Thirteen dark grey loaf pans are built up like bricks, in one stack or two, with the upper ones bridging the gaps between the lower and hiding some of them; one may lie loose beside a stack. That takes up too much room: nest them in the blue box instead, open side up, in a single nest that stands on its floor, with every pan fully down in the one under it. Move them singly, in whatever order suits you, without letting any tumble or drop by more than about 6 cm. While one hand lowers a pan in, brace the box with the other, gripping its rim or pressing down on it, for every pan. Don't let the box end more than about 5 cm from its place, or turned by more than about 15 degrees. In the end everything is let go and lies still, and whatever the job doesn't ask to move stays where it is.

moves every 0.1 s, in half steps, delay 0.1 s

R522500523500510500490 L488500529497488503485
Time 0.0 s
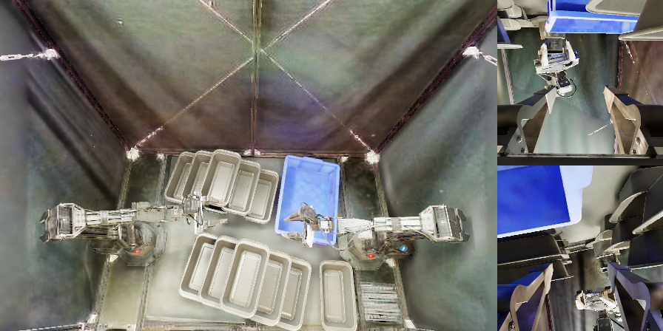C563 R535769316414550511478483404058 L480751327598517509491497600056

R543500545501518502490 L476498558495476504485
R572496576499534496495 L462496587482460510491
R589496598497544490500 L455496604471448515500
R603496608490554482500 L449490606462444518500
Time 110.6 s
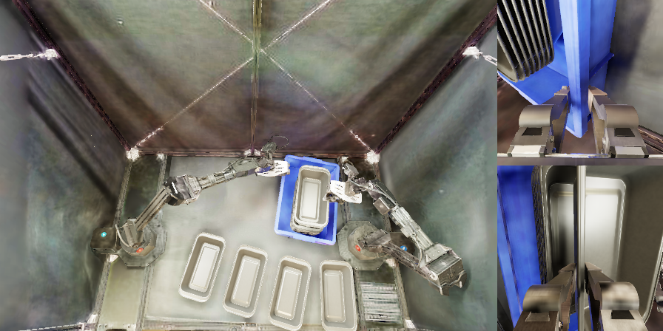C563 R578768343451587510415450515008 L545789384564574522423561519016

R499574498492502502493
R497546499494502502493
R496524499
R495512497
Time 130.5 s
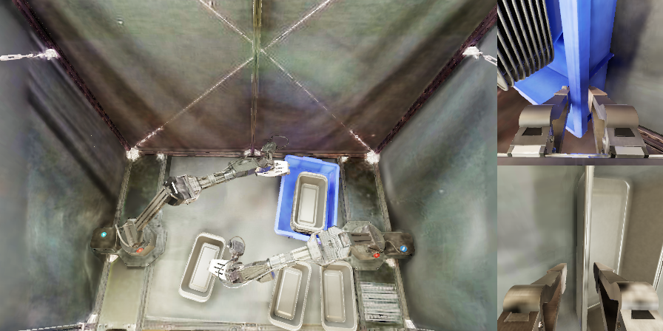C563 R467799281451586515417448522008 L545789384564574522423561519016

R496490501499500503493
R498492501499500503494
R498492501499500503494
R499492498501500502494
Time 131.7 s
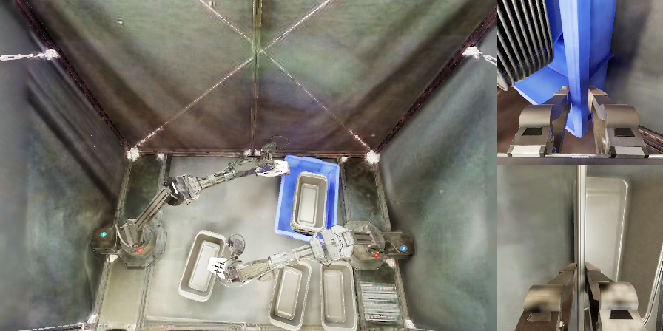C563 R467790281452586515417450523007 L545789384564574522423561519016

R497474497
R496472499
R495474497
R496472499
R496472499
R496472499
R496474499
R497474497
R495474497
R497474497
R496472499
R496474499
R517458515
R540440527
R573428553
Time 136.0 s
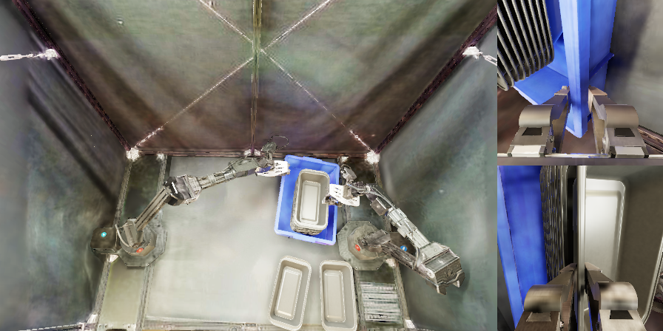C563 R578773343450586509415449516007 L545789384564574522423561519016

R493508498
R493508498
R493508498
R494508495
R494508495494498502494
R496504499
R496504499
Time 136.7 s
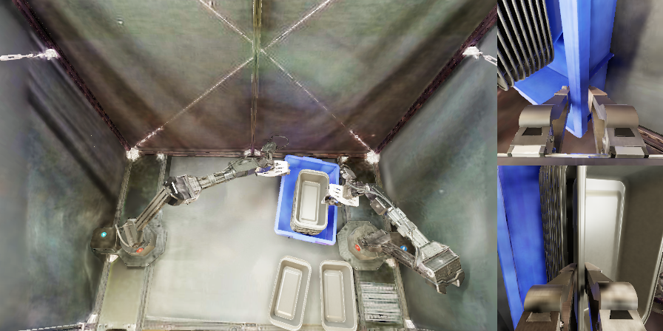C563 R577773342450586508415449516007 L545789384564574522423561519016

R497506499
R497506499
R497504499
R497504499
R497504499
R497504499
R497504499
R497504499
R497504499
R508486498496500501536
R518470497496500501536
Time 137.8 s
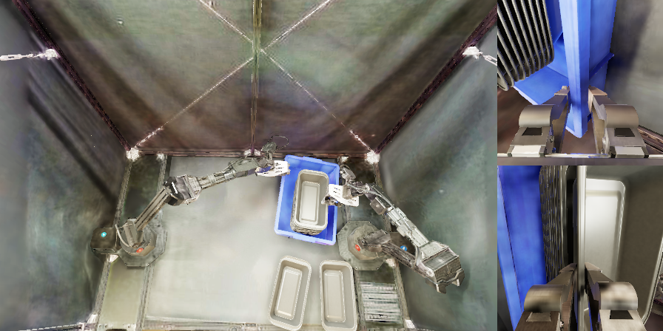C563 R578773342450586507415449516015 L545789384564574522423561519016

R506448505498500501527
R488438510500498500507
R455426495503482501500
R430420478502466499500
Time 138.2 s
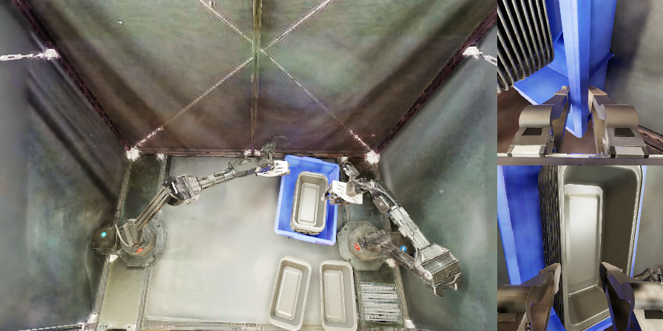C563 R577764342449586506415449515041 L545789384564574522423561519016

R415430457500446500500
R414442445500434500500
R421458443499428503500
R429468441499424503500
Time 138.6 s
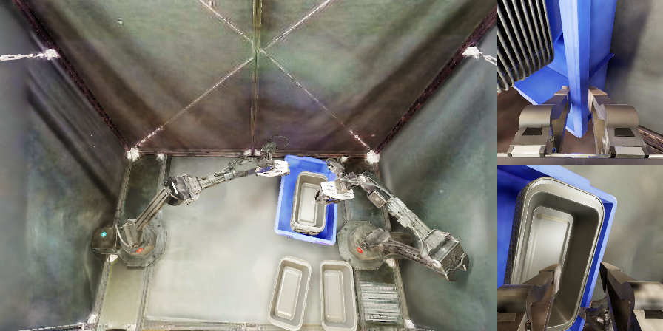C563 R565754335450586490414449488041 L545789384564574522423561519016

R433476441499424503500
R435482441499424503500
R438484436499424503500
R439488433499426503500
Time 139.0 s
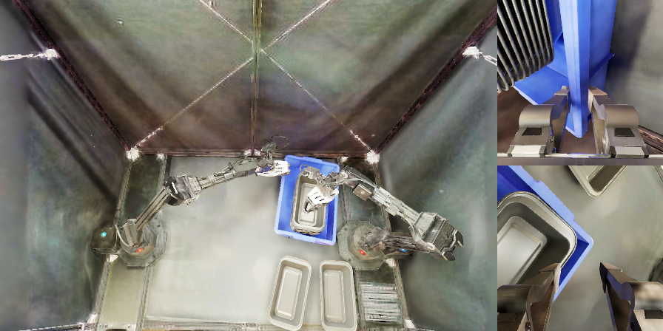C563 R554752325460586468429449451041 L545789384564574522423561519016

R441490431499426504500
R443494432499424503500
R445498431499424503500
R447502431499424503500
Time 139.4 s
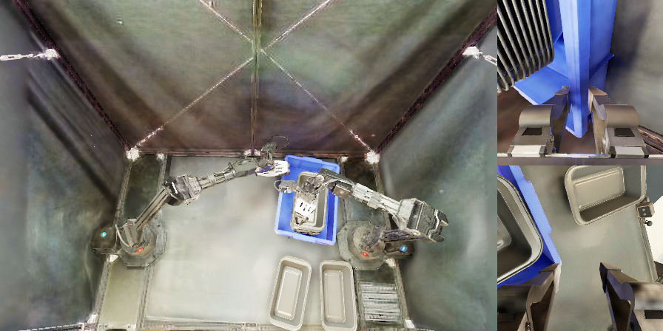C563 R543752312481585451463448423041 L545789384564574522423561519016

R449506430499424503500
R453508431499424503500
R456510432499426503500
R458512432499426504500
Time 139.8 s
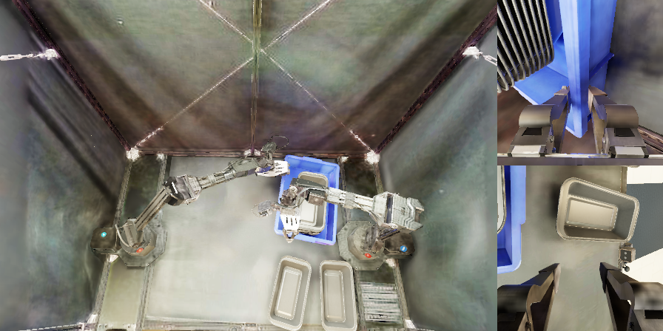C563 R535755300504584447501447415041 L545789384564574522423561519016

R459516431499424504500
R462520432499424503500
R465524435499424503500
R467524435499424503500
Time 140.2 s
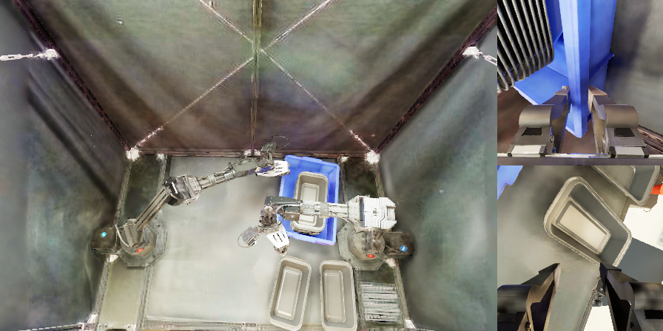C563 R529760290524584452535446423041 L545789384564574522423561519016

R470530436499424504500
R473534435499424504500
R478546431499424503500
R478556429499426503500
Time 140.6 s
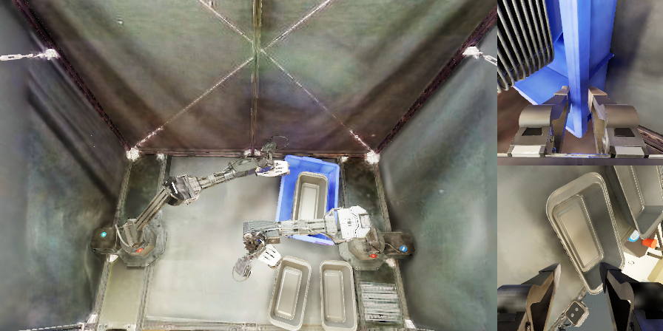C563 R524768280543584467566446448041 L545789384564574522423561519016

R490580428501438502500
R501596429499450504500
R516596445499470504500
R532590463499486503500
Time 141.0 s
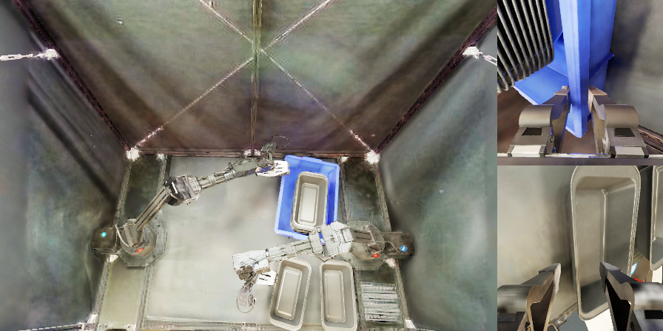C563 R523787266552584485581446476041 L545789384564574522423561519016

R538568480
R534550487
R523522493
R512498492
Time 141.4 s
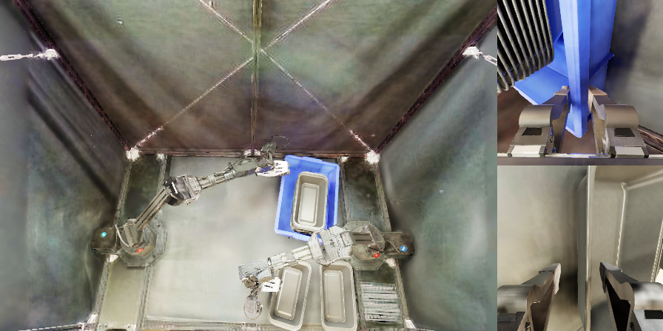C563 R528800265553584486580446476041 L545789384564574522423561519016

R506486492
R504482492
R504482492
R504482492
R502482493
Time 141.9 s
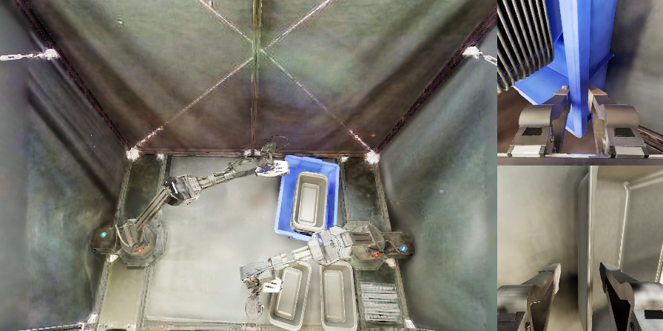C563 R528800264553584486581446477041 L545789384564574522423561519016

R503486495
R501488497
R501490497
R499490498
R501490497
R501490497
R499490498
R499490498
R499490498
R499490498
R499488496
R499490498
R501490497
R499490498
R499490498499500503460
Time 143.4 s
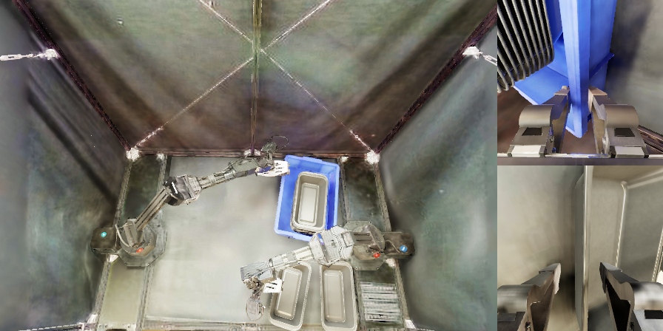C563 R529799264553584486581446477041 L545789384564574522423561519016

R499490498499500503460
R499490498499500503473
R499490498501500502493
R499490498501500502495
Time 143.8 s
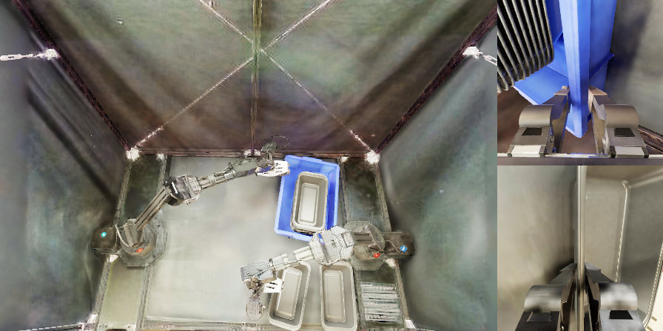C563 R529799264552584486581446477006 L545789384564574522423561519016

R499490498499500503495
R499490498499500503495
R499472498
R499454498
R497422499
R495396497
R493426498
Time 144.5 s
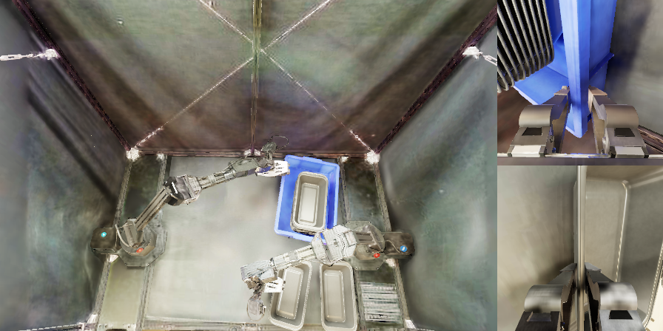C563 R529791264553584486581445478006 L545789384564574522423561519016

R494470495
R495492497
R495492497
R497490497
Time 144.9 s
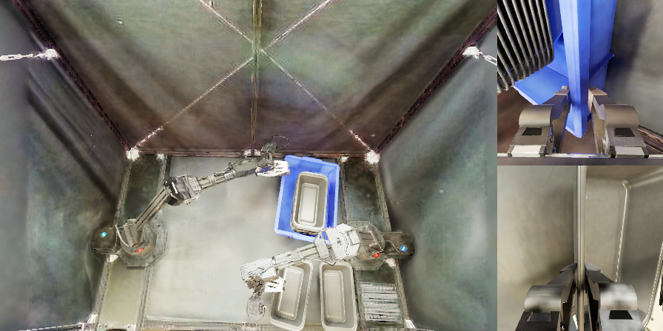C563 R529788264552584486581446478006 L545789384564574522423561519016

R497490499
R497490497
R497490499
R497490497
R499490496
R497490497
R497492499
R497488499
R497490499
R497490499
R497492499
R509472522500506500495
R518452545500510500495
R531432572500534500495
R537428591500554500495
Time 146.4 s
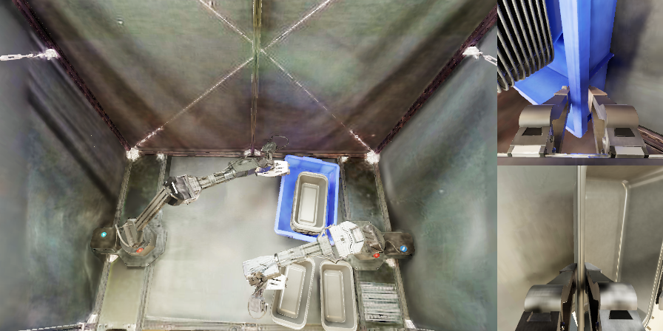C563 R532782269551584483580446473006 L545789384564574522423561519016

R534434590500570500495
R532446576500576500495
R531454559500578500495
R529456554500578500495
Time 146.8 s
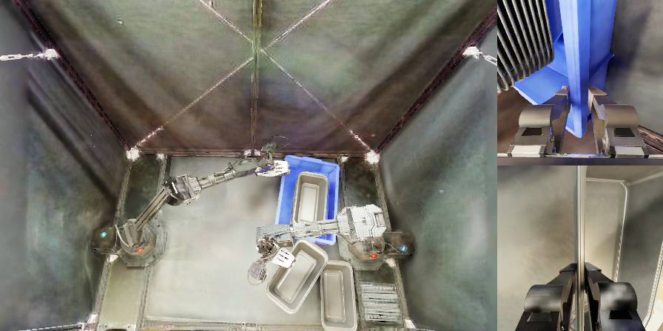C563 R536772282541585466563447444006 L545789384564574522423561519016

R529458552498578501495
R527462554497578499495
R527464554497578499495
R527466554500578500495
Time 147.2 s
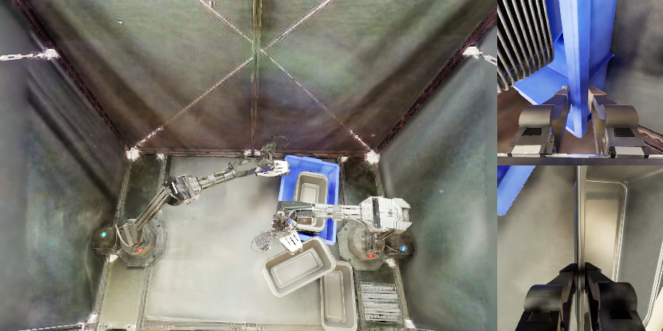C563 R542763293517585450525447419006 L545789384564574522423561519016

R528468556499578498495
R527468554499578498495
R528472556497578499495
R529472558500576500495
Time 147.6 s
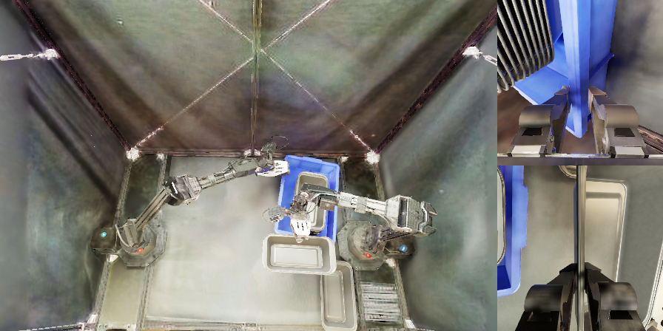C563 R547756302492586449484448416006 L545789384564574522423561519016

R531476557499578498495
R529476560499578498495
R532482561497578497495
R532486561497578497495
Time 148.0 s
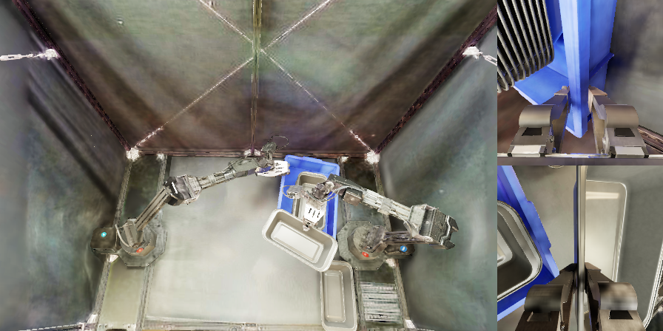C563 R553750312470586459447449432006 L545789384564574522423561519016

R534492563499578496495
R535494566499578496495
R540502567499578496495
R541508571501578496495
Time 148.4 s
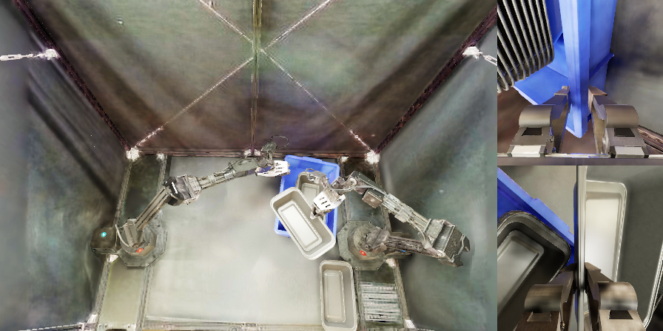C563 R560747322454586477421449465006 L545789384564574522423561519016

R548522573501578496495
R552534578498576494495
R559562580498568494495
R564588576497558497495
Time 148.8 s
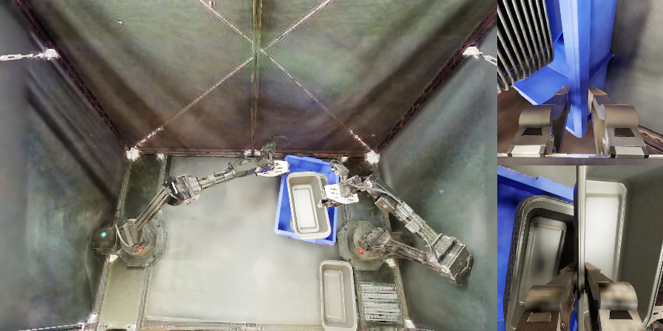C563 R568749332450586498414450498006 L545789384564574522423561519016

R550600558497536497495
R535602539497518497495 L500496500
R514590519497506497495
R505580509495502497495
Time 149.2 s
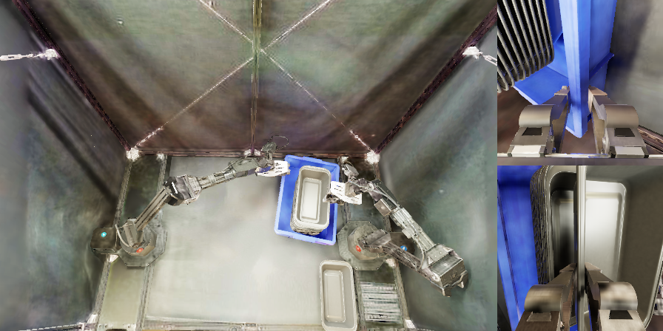C563 R576763341451587509415450515006 L545789384564574522423561519016

R500552506
R502530506
R502516506
R502514508
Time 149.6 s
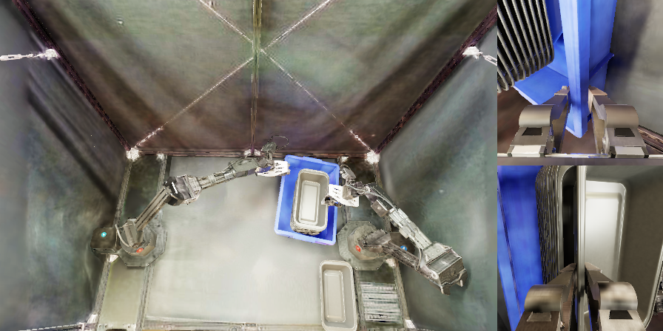C563 R576770341451587508415450516006 L545789384564574522423561519016

R502514508
R502514506
R500514506
R502514506
R502514506
R502514506
R502514506
R502512506
R502514506
R502514506
R502514506
R502514506
R502514506
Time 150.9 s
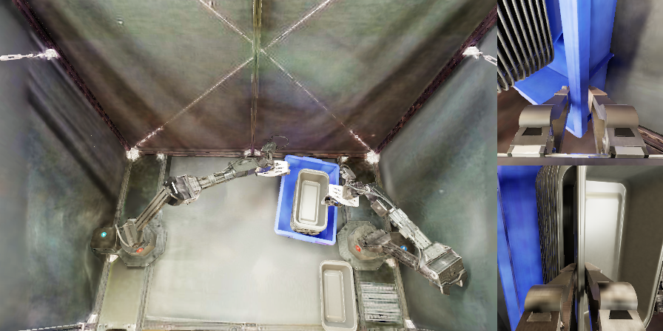C563 R576770341451587508415450516006 L545789384564574522423561519016

R502510506
R501508504
R501508504
R501508504
R501508504
R501508504
R501508504
R501508504
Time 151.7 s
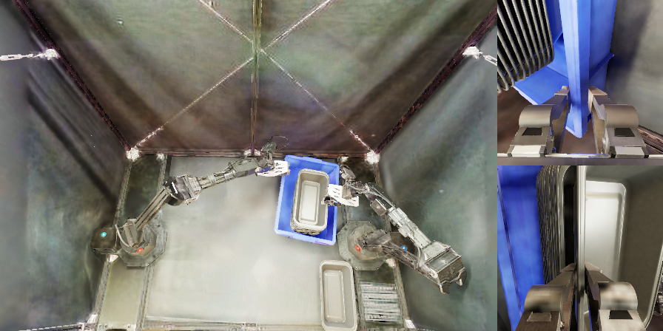C563 R576771341451587507415451516006 L545789384564574522423561519016

R501506504
R501506502
R501506502
R501506502
R501504502
R501504502
R501504502
R501504502
R501504502 L503496501
R501504502
hold
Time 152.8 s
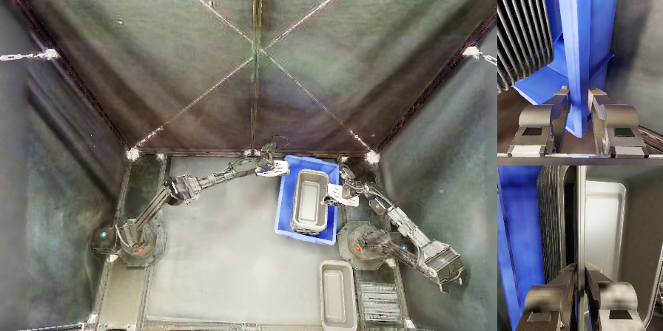C563 R577771341451587507415451517006 L545789384564574522423561519016

hold
hold
hold
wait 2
R510484497500500500537
